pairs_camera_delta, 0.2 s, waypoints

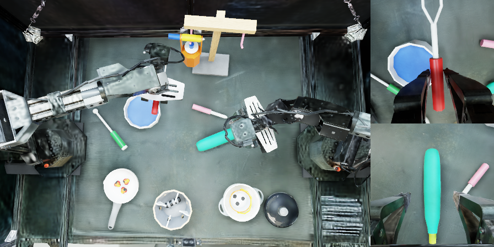R 154 26 707, -48 28 83, -36 -93 11, 59. L -86 -82 716, -6 2 100, 99 13 5, 18. Camera 843, -3 -11 -99

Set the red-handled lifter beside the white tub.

R: position x=+0 y=+0 z=+0 rotation rx=+0.0 ry=-0.1 rz=-0.5 grip=+1 | L: position x=+19 y=+21 z=+11 rotation rx=+1.6 ry=+0.1 rz=-1.7 grip=-18
